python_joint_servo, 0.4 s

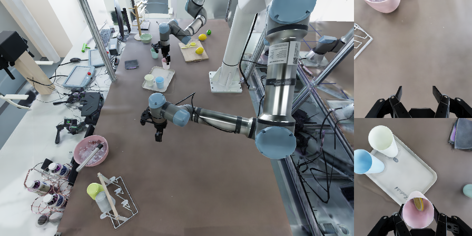R joints 39 -49 87 -90 116 34, 519 -143 104, 0 0 -100, 43 -90 0, 76. L joints -69 -91 -99 -103 -132 -19, 498 635 161, 0 0 -100, -18 -98 0, 87. Camera 400 1125 1028, 1 -58 -82, -100 -2 0
right.servo_j([0.684, -0.850, 1.511, -1.577, 2.023, 0.588])
right.gripper.move(0.076)
left.servo_j([-1.199, -1.585, -1.720, -1.791, -2.298, -0.340])
left.gripper.move(0.087)

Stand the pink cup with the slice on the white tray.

right.servo_j([0.649, -0.776, 1.449, -1.575, 2.000, 0.619])
right.gripper.move(0.036)
left.gripper.move(0.088)
